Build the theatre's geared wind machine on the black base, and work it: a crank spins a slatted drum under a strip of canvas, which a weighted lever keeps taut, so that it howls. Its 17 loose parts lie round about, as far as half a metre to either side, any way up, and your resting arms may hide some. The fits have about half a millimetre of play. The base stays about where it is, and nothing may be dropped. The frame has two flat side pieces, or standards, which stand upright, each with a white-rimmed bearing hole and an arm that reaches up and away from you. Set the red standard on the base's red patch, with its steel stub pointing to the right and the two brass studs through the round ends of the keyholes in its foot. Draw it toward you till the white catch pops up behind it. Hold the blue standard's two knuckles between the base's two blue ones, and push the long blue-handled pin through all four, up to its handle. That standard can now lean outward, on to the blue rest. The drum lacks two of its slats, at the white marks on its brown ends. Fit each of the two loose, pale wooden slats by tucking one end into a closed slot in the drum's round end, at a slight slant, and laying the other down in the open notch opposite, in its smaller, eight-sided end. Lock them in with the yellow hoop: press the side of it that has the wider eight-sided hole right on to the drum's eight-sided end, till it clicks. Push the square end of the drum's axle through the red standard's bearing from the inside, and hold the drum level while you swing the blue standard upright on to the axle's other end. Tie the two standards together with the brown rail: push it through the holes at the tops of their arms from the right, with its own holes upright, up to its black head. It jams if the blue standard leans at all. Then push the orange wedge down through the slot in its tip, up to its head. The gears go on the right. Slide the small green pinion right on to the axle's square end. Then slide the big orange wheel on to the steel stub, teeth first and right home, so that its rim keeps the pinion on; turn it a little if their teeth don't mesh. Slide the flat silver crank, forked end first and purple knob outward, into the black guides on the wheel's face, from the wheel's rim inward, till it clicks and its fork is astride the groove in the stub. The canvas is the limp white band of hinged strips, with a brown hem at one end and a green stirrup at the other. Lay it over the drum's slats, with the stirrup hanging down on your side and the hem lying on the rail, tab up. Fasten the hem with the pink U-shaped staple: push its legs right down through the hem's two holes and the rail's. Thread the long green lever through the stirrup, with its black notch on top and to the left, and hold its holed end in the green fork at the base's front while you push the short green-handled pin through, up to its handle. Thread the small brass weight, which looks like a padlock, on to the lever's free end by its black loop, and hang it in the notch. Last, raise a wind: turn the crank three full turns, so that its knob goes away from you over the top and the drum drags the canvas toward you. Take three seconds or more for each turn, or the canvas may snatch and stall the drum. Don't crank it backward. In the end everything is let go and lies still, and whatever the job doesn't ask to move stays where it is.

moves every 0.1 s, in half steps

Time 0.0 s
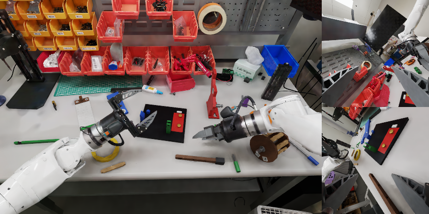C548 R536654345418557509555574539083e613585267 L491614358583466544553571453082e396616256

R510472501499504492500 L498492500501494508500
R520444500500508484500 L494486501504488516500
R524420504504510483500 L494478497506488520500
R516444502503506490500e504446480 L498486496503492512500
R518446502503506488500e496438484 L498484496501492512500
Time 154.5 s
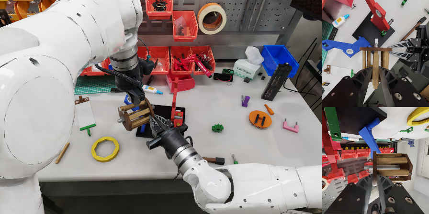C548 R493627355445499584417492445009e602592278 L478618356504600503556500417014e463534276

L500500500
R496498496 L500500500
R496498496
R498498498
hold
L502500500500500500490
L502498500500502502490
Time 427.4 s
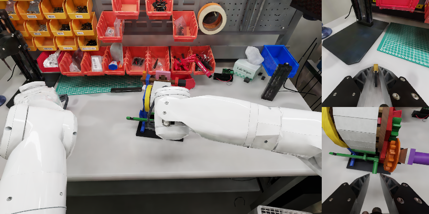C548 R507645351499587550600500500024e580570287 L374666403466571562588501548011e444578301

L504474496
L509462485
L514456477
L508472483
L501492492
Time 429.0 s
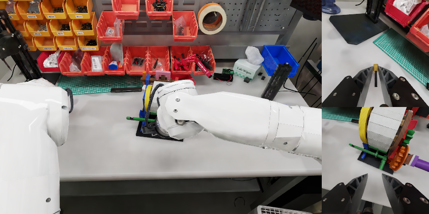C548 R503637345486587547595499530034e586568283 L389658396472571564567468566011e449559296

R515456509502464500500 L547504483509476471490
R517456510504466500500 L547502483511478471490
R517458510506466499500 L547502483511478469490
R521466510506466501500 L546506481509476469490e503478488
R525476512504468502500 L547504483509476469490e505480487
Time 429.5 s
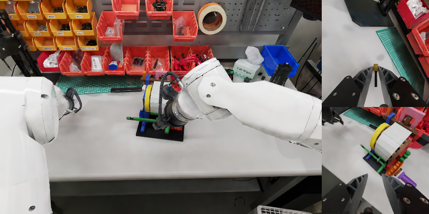C548 R507627347472585544580495560034e596569278 L401658392477572565540446574011e448552292

R533490513504468502500e539500472 L547504485507478471490
R537498512506466501500e536468458 L547502485509476471490
R552500515508466497500 L547504483509476469490
R556498519510466497500 L548504481507478469490
R554502517510466501500 L545502484507476469490
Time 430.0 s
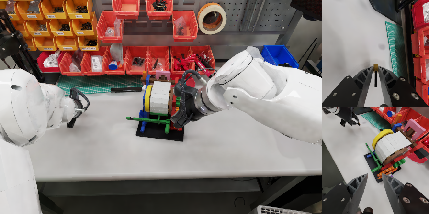C548 R515626350458582539556490582034e604568271 L412658388482572567508434574011e446547288

R550506513508466503500e527486465 L549502485507476469490
R550506515510468501500e517472466 L549504483507478469490
R554500519514470497500 L549502485507478469490
R548500517512470501500 L547504483505476467490
R548504517512470503500 L549502485505476467490
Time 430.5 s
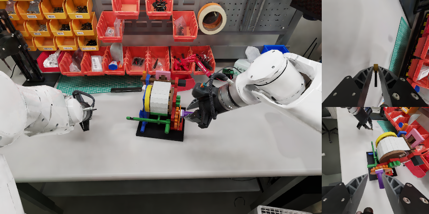C548 R525626354445577532528481594034e609566265 L424659384487573568473432568011e441543284

R550504517514470503500 L547502483505476469490e489492489
R548506515512472503500 L549502483505478469490e491492489
R531508511506486501500 L549502483505478469490
R515508505 L549502485505478467490
R502506498 L549502485503478468490
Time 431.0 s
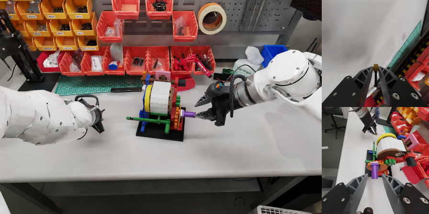C548 R532626356439573529513474596034e611568264 L435659381493572569441441556011e437542281

R502504500 L549502485503476468490
R502504500 L549500485503476470490
R502504500 L549502483501478470490
R502504500 L549500483501478468490
L549500485503478468490
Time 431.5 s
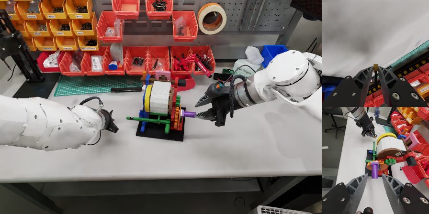C548 R532626356439574529514474596034e611569264 L446659377498572569417460539011e431543278

L551500485501478468490
L551502483499478468490e488506497
L545502486501480470490e490506499
L537502486500484476490
L529504487498486480490
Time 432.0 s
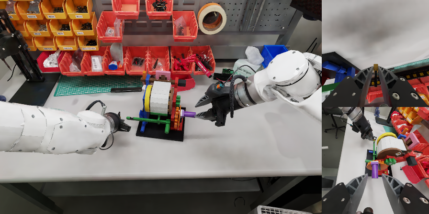C548 R532626356439574529514474596034e611569264 L457659374503572570404483522011e427545278

L520500494501492488490
L516502494499494490490
L516502494499492490490
L518500494501492490490
L517502492499494490490
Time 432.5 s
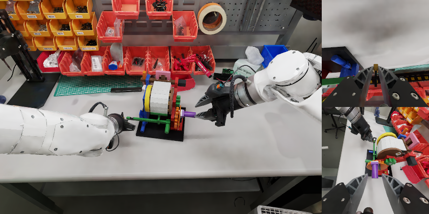C548 R532626356439574529514474596034e611569264 L460659372505571570402491516011e425546278

L516502494499492488490
L516502494499492488490
L512502495499496494490
L506500497
hold
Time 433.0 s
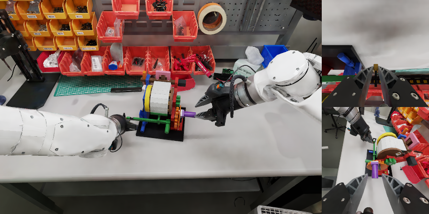C548 R532626356439574529514474596034e611569264 L463659372506571570401497512011e424547278

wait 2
L508502497502500498490
L512504497
L512506495
L510502497
L508500499
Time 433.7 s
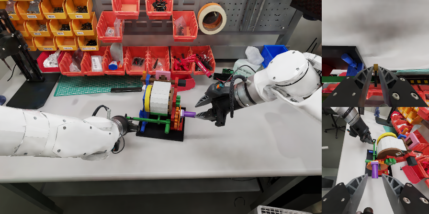C548 R532626356439574529514474596034e611569264 L465659371506570571401497512011e425547279

L508500499
L512500499
L514500499
L512500497
L512500497
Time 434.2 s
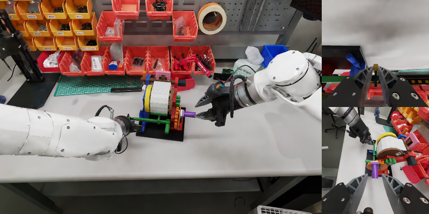C548 R532626356439574529514474596034e611569264 L467659371506570571401497512011e426547279

L514502497
L514502499
L512500499
L512500499
L510500499
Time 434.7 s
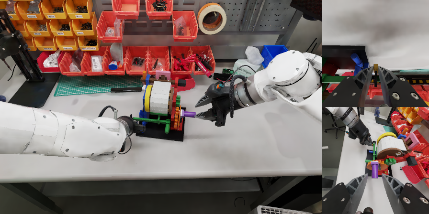C548 R532626356439574529514474596034e611569264 L470659370506570571401497512011e427547280

L510502497
L506500499
hold
hold
hold
L500504500
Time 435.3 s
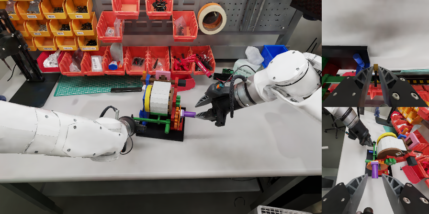C548 R532626356439574529514474596034e611569264 L471659370507570571401497512011e428547281

L500508500
L500508500
L498508502
L498508502
L498508502500500498490
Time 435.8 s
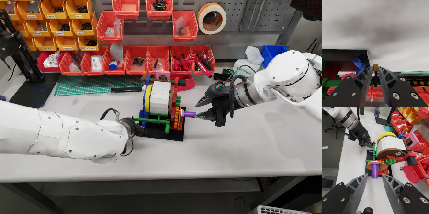C548 R532626356439574529514474596034e611569264 L471662370507571571401498512011e428548282

L498506502500500498514
L498502502500500500510
L498500500500500500507
hold
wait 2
L497490492
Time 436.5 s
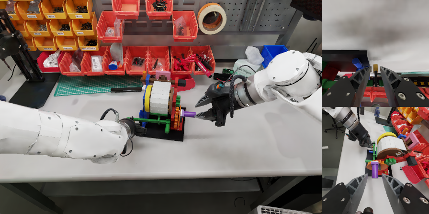C548 R532626356439574529514474596034e611569264 L471662370507571571401498512020e428548281

L498482482
L497470466
L496460456
L497474470
L501494488
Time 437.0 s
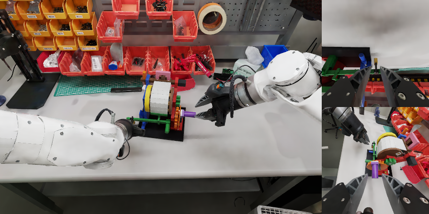C548 R532626356439574529514474596034e611569264 L470655363507570571401498512020e425544275

L498502496
hold
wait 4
L529502493492510499480
L561502488483518496480
L566492495487520495492
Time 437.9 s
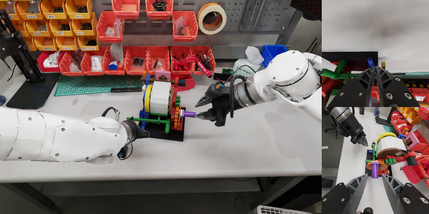C548 R532626356439574529514474596034e611569264 L478656361514576564402501520000e426543275

L566500495487520495500
L567512491483522496500
L556508496487518495500
L542516502491516495500e526504520
L536526500492514497500e527508525
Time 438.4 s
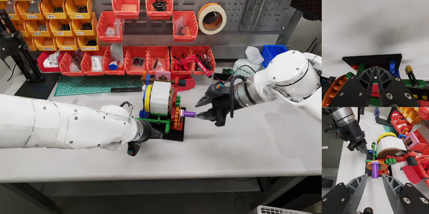C548 R532626356439574529514474596034e611569264 L492660358527582550407509536000e430544279

L524528502492512499500
L519522506496508498500
L511522509
L509516505
L506510503498502500500
